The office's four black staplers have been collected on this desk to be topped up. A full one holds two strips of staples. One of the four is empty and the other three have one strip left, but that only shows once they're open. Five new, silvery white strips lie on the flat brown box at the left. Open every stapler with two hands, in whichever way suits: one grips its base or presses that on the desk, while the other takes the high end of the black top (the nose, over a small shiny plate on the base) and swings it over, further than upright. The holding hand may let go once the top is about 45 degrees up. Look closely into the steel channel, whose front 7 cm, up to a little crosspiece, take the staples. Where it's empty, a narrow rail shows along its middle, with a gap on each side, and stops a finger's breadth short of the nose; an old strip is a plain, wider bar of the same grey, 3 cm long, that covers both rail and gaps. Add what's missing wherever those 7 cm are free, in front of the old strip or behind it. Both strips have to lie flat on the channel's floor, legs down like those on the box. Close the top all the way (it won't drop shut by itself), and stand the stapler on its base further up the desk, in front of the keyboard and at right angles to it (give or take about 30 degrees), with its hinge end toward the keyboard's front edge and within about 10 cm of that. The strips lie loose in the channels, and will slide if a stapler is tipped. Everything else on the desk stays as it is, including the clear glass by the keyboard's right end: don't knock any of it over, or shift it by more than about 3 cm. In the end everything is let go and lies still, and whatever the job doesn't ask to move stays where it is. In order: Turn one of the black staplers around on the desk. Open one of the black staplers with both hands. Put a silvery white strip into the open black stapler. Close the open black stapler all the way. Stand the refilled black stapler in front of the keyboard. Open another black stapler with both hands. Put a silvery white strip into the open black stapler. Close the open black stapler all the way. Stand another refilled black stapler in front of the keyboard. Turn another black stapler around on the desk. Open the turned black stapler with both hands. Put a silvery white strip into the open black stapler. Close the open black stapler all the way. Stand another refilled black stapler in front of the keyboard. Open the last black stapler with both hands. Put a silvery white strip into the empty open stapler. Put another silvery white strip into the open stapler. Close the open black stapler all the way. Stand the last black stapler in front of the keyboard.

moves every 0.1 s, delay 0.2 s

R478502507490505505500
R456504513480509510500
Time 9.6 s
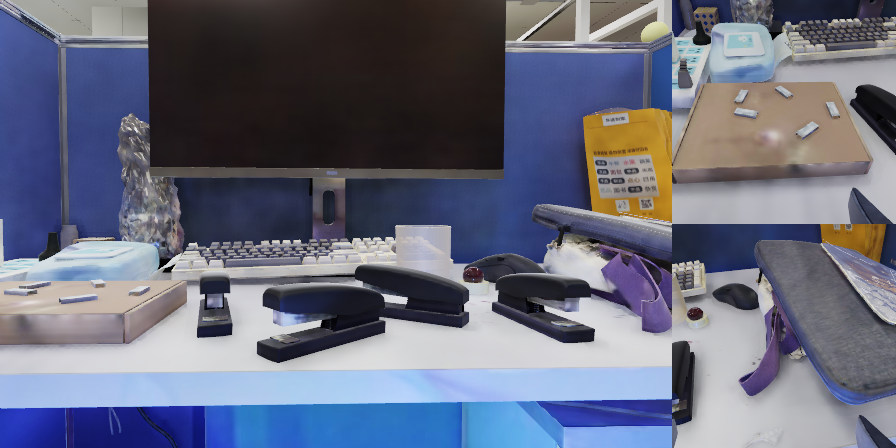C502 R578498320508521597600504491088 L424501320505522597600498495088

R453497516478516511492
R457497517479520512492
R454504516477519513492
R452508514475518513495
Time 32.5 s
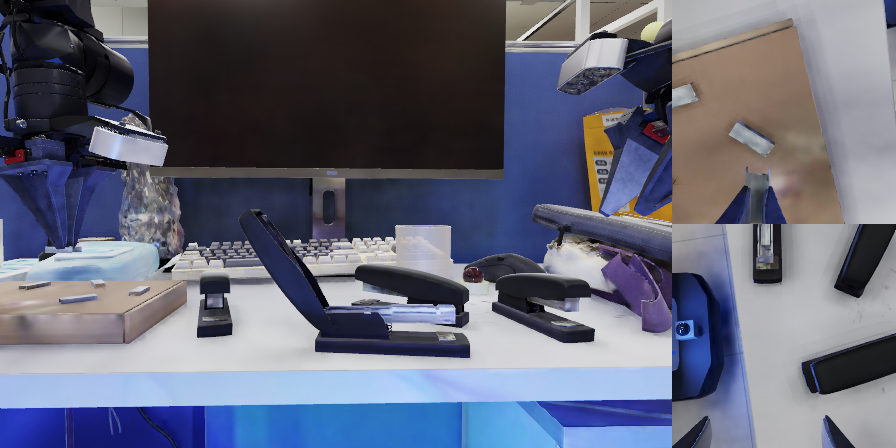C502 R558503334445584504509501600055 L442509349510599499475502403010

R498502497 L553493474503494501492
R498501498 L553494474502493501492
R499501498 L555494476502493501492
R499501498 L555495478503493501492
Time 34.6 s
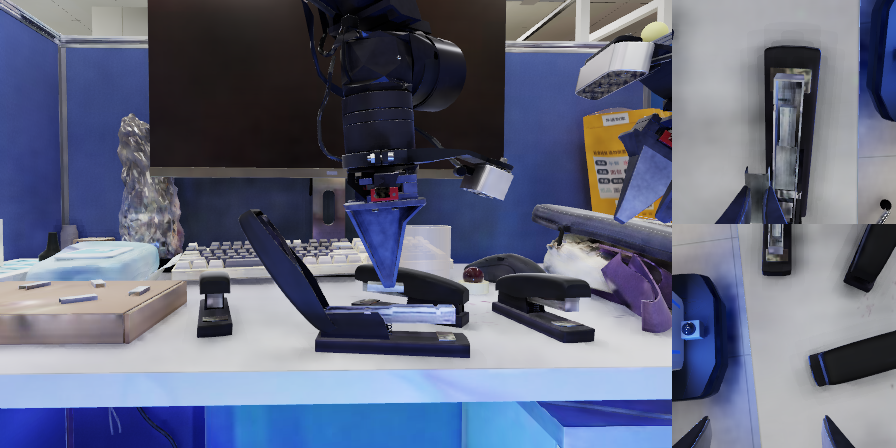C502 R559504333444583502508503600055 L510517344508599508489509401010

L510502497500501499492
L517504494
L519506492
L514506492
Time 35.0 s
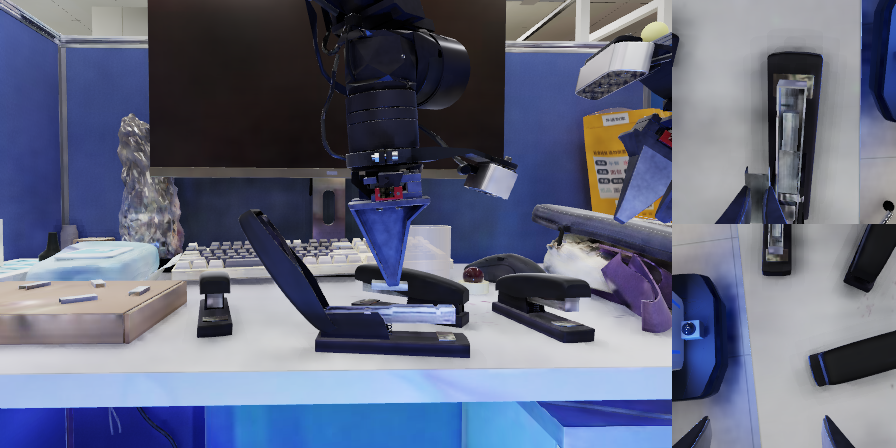C502 R559504333444583502508503600055 L513517343509599509488510401010

L510504495499500500492
L508503496
L504503497
L501505497
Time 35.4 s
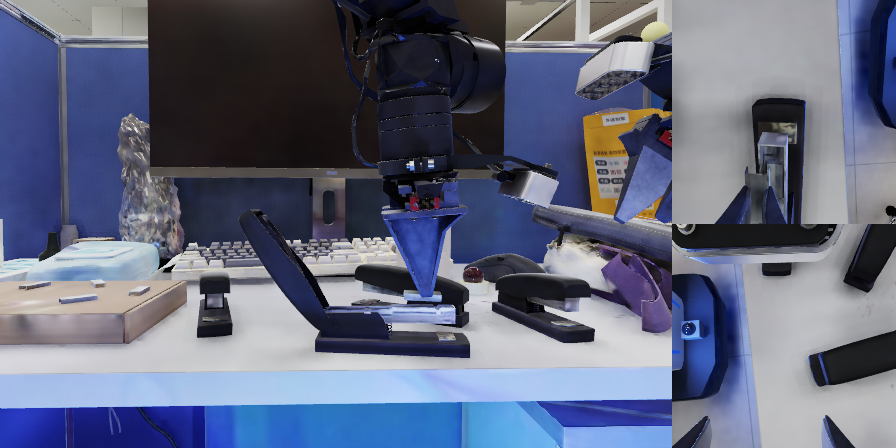C502 R559504333444583502508503600055 L518518341510599509486510401010

L500506499
L500505498
L500503498
L500502497
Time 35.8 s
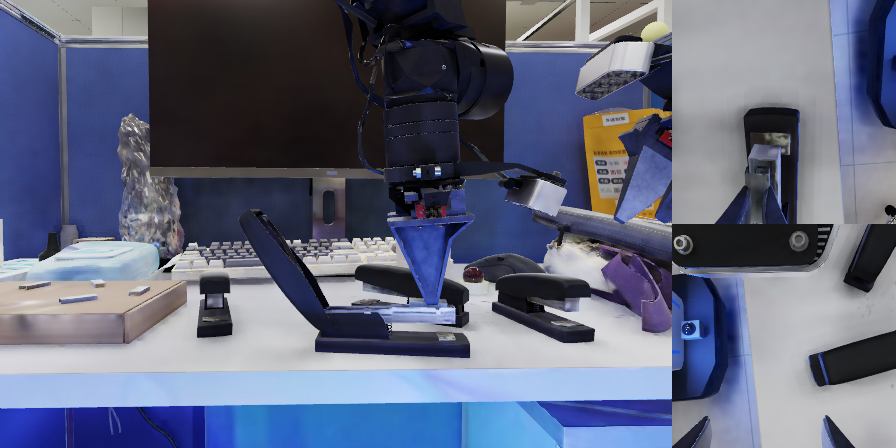C502 R559504333444583502508503600055 L518520340509599508486509401010

L500502495
L500503494
L499503493
L499503495
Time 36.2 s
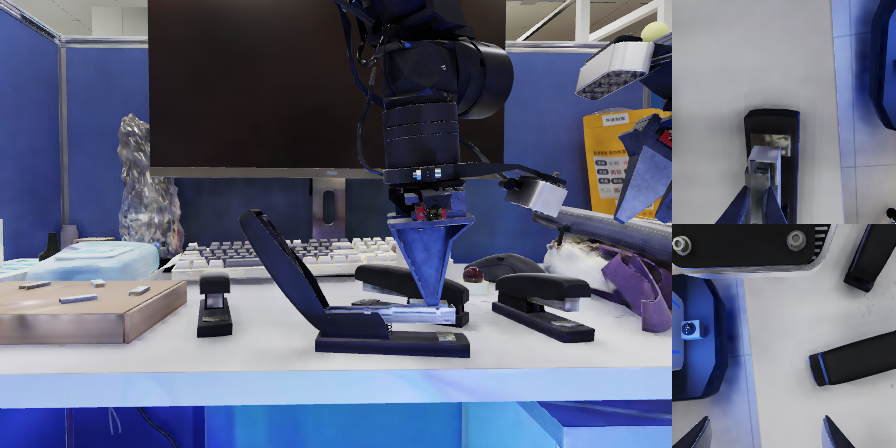C502 R559504333444583502508503600055 L518520340510599509487511401010

L499503496
L500501497
L500501497
L500501497
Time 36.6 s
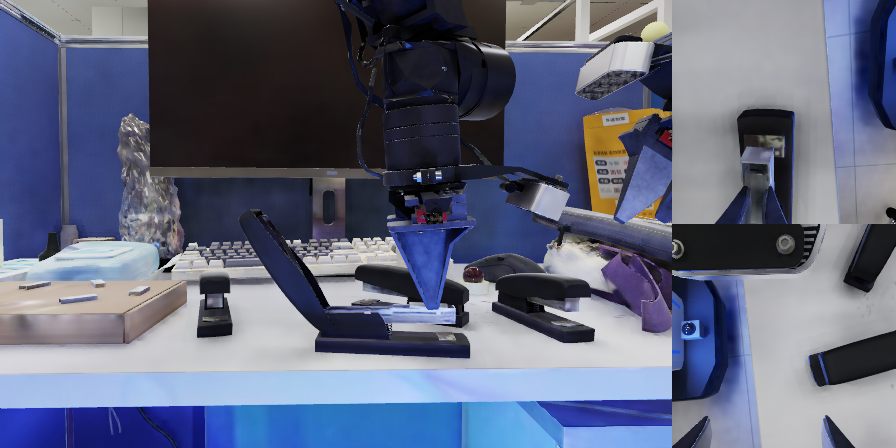C502 R559504333444583502508503600055 L518520339509599509487510401010

L500501497
L500501497
L500501497
L500501497
L500501497
L500501498
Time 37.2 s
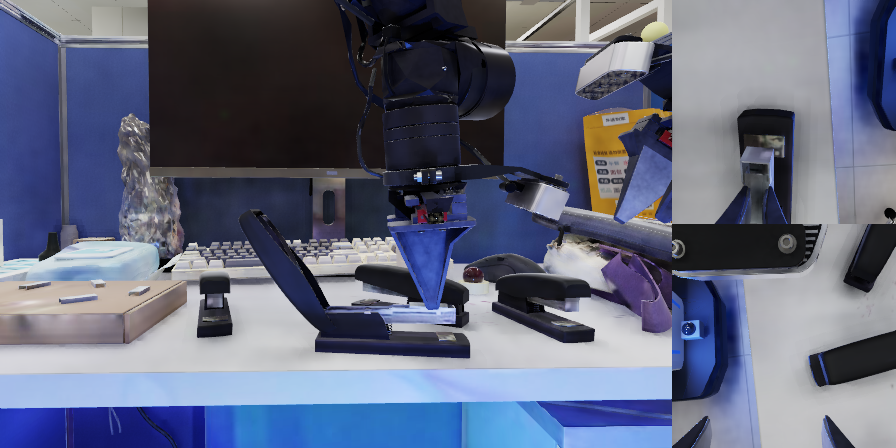C502 R559504333444583502508503600055 L518520339509599509487510401010

L500501498
L500501498
L500501498
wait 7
L500501500500500500514
L500501500500500500511
L500500501500500500507
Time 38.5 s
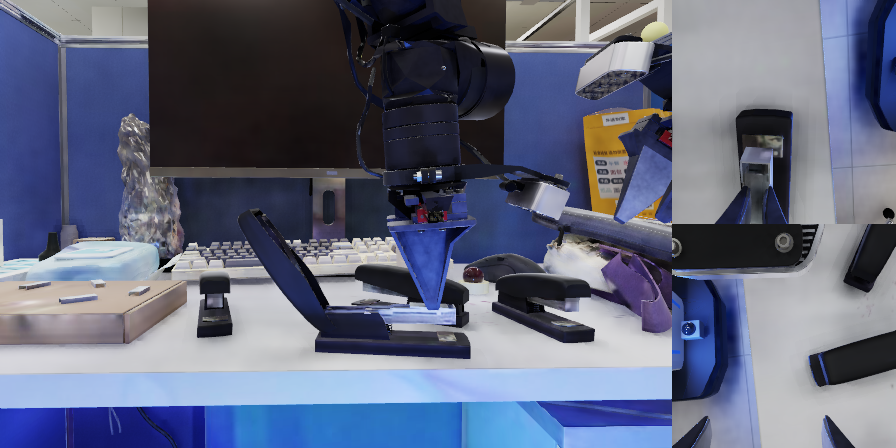C502 R559504333444583502508503600055 L518520339510599508487509401012

L500499504
L500499504
L500499504
L500491504
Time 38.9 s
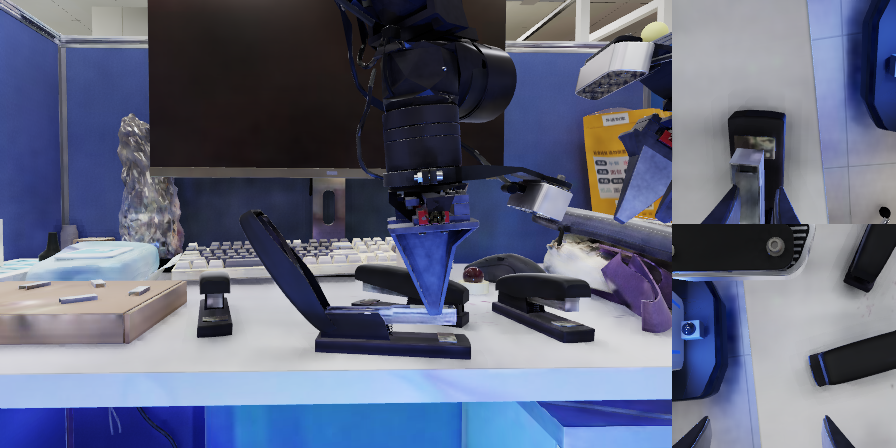C502 R559504333444583502508503600055 L518521338510599507487508401020

L500483504
L493474492
L486471480
L471468475501499495500
L460467478502498490500
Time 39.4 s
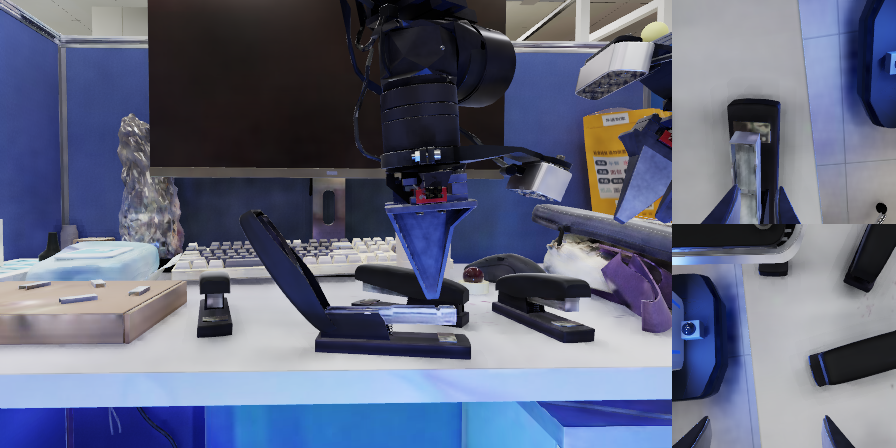C502 R559504333444583502508503600055 L515515333508600505486506401020

L450475492502496485500
L446485503502496482500
R486497501500501499500 L444492511501497480505
R472494502500501497500 L446492515501498480505
